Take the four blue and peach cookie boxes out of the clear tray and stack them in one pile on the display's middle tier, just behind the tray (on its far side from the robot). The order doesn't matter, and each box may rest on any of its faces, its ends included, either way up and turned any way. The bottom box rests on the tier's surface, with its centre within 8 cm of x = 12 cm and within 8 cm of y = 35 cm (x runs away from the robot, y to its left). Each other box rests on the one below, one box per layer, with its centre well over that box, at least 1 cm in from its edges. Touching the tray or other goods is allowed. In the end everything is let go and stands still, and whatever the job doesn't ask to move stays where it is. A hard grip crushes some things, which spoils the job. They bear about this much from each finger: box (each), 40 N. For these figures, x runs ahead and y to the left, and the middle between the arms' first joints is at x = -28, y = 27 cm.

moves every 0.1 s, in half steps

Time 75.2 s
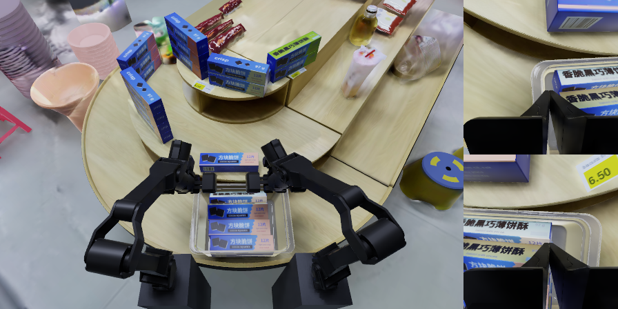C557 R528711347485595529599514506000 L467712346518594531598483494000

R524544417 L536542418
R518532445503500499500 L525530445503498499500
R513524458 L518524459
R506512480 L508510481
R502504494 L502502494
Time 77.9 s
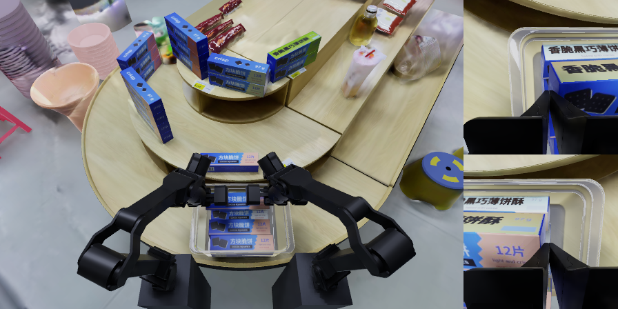C557 R528712340489596524599511503000 L474714339514596526599486496000

R493486507495498504500 L506488506
R492494504 L506494502
R493498500 L507498500
R493498500 L507500500
R493498500 L507498500
R493496500 L507498500
R493496500 L507498500
R493498500 L507498500
R486478507493498503500 L503478509492502497500
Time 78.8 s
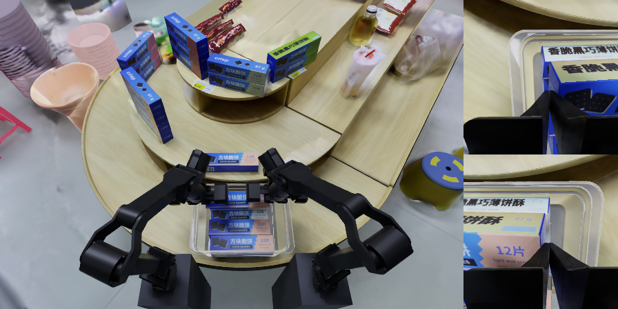C557 R528711341489597522599511502000 L474712339514596524599486497000

R482460517484498502500 L497458519485502497500
R472426534473498504500 L492424538473502497500
R466408544464498503500 L489406548463502497500
R464412572464498503500 L489410577464500496500
R466432590466498504500 L490430594466502497500
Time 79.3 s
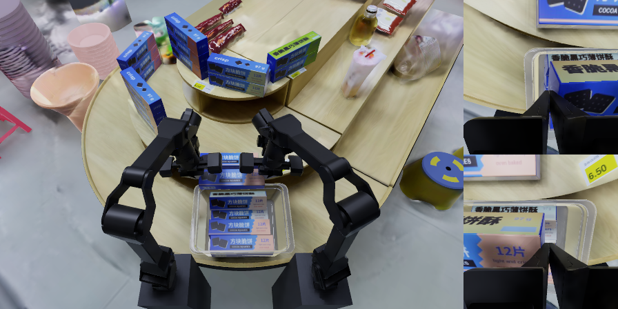C557 R523694354490599497599510498000 L469694353513599498599487502000

R472468599478498504500 L496466603477502494500
R478490594485498504500 L501490599486502496500
R481506576491498503500 L506508578491502496500
R481506562492496504500 L508508563493502496500
R483518537491496503500 L509518540492502497500
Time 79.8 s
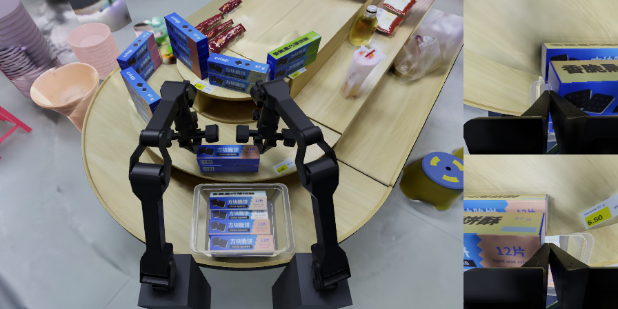C557 R520694374489598485599511497000 L467694373514598486599486503000

R486526522489498505500 L512526522491502496500
R487524506492498504500 L512524508493502496500
R486514500 L512516503
R488506497 L513506499
R488500497 L513502499
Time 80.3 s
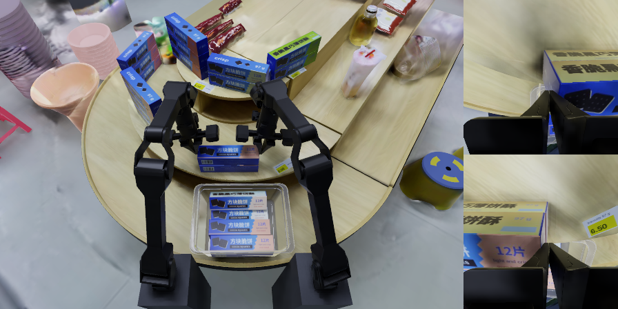C557 R520698376488597481599511496000 L467698375515597483599486504000

R488500497 L511500498
R488498497 L511500498
R488498497 L511500498
R488500497 L514500497
R488500497 L513500499
R488500497 L513500499
R487498498 L513498499
R506500499 L494500498
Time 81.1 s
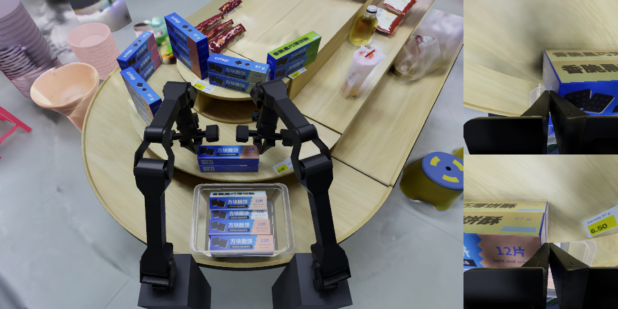C557 R520698376488597480599511496000 L467698375515597483599485504000

R523502498 L477502499
R522502486 L480502487
R521498476503500499500 L479498477502500501500
R513490441507500500500 L486492442506500502500
R511486416510500499500 L491486417510500499500
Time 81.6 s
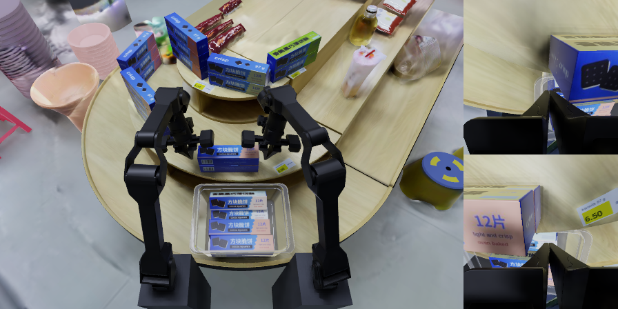C557 R524697368486597483599514498000 L463697367518597485598482503000

R513504391514500500500 L504504390514500500500
R521524379517500499500 L513522376517500499500
R524552381519500501500 L526550378517500499500
R527566388519500501500 L533564385519498501500
R525576394516500501500 L534572391516498501500
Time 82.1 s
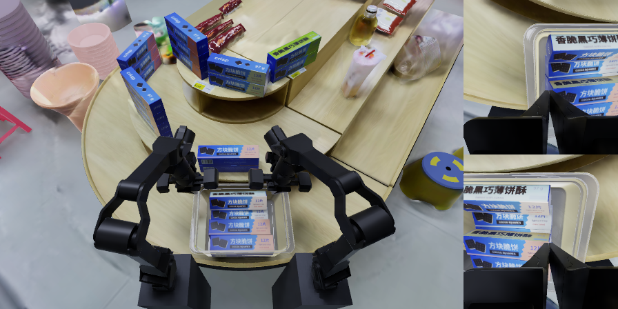C557 R530706339485599498599515501000 L469705338518598500598482500000

R522576402516498501500 L533572400516500501500
R517572420510500499500 L523568419512500501500
R512568438508500498500 L515566438507500500500
R506552463 L508552462
R502540475 L505540474
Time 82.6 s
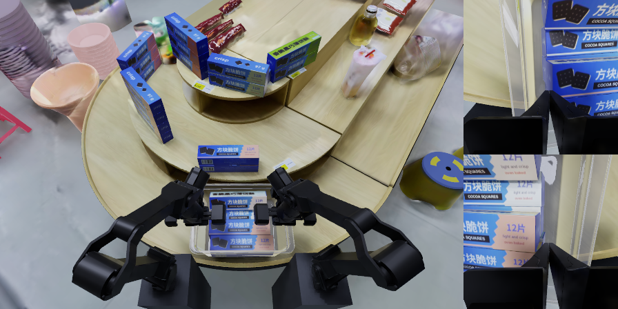C557 R533721322486599506599514502000 L473721321517598507598483498000

R499520490 L499520490
R499506497 L499506497
hold
hold
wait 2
R493508503494500501500 L502512501496500499500
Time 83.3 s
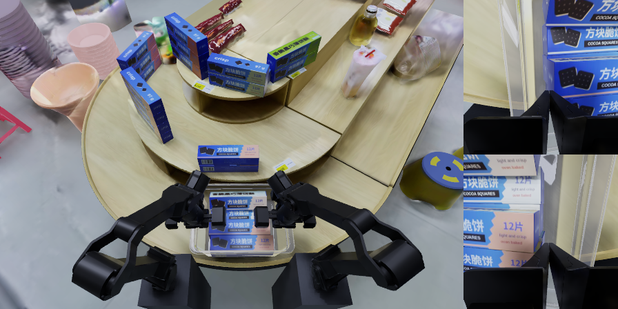C557 R533723321486599506599514502000 L473722320517598507599483499000

R491518503488502499500 L502522501490500501500
R489518505487502498500 L501524503488500499500
R491514503488500499500 L502520501489500498500
R494518501494500501500 L502522501
R498524499 L502524501
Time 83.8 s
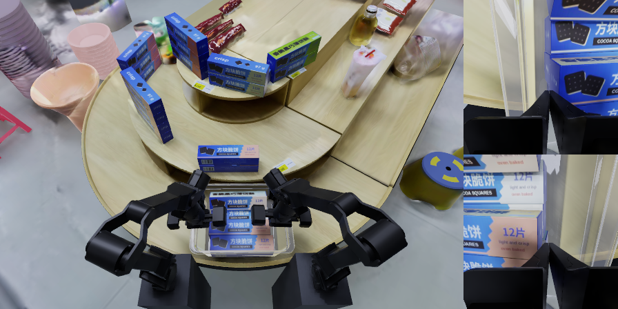C557 R531727322486599498599514500000 L473728321518598500598482500000

R500526500 L500526500
R500526500 L500526500
R497526498 L503526499
R495528497 L506526499
R487516498 L514514497
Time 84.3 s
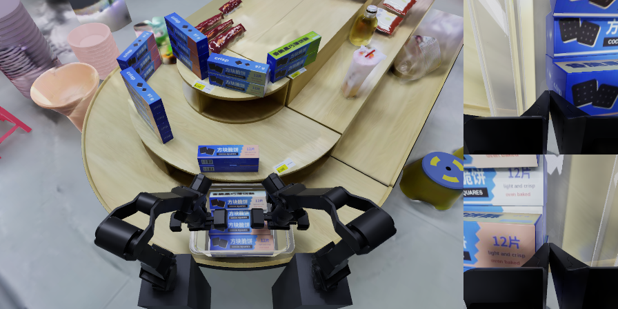C557 R530733322486599498599514501000 L474734321518598500598482500000

R479504498 L520504499
R481496499 L517496499
R486494500 L513494499
R491484503 L509484504
R493476507 L507476507
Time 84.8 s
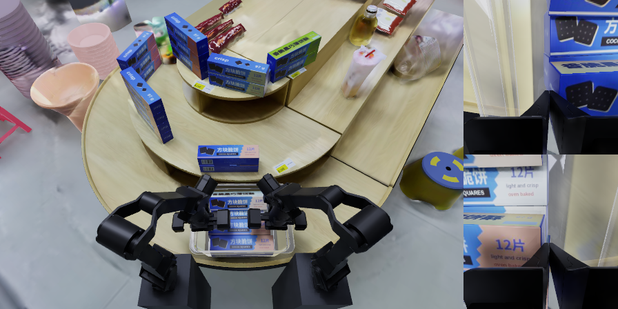C557 R529732322489599498599511499000 L475733320515599500599485501000

R492452512 L507452512
R492434512 L507434512
R492430512 L508430513
R491436513 L507436514
R492454512 L507454514
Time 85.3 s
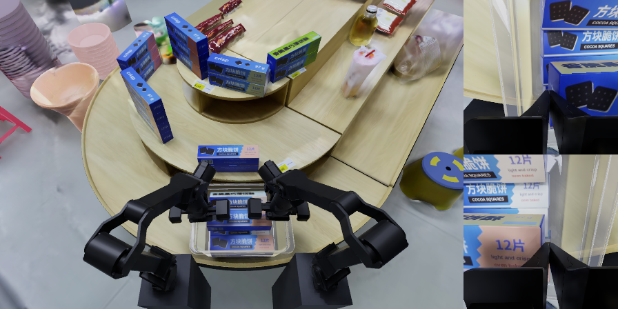C557 R529718325489599498599511499000 L475719323514599499599486501000

R492470512 L507470512
R491486506 L507486507
R491494503 L508492506
R493498500 L508496503
R492496502 L509496501
R492496502 L509496501
R491498499 L509496501
R492498502 L508496503
R493498500 L508496503
R488476514 L504476515
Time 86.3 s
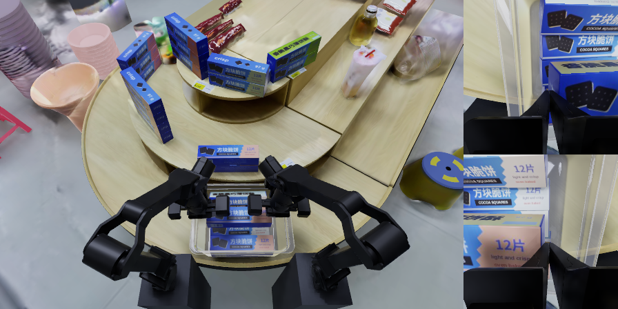C557 R529716327489599498599511499000 L475716325514599500599486501000

R484454528 L501454527
R478418548 L496420550
R473396562 L494398563
R471382569498498503500 L492382574
R471382569 L492380574
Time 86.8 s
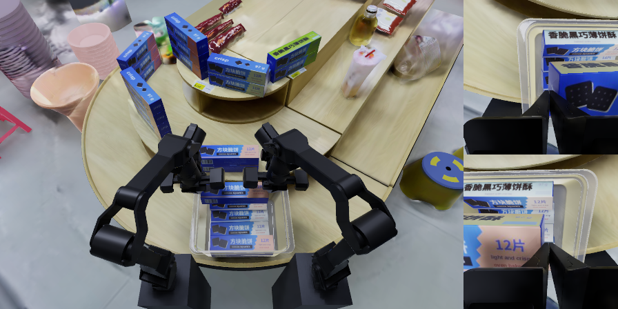C557 R525694341490599497599510499000 L471694339514599500599486501000

R469396585 L492396588
R468410602 L492412605
R473452609 L496452610
R476482609 L499482610
R479504589501498506500 L503502589
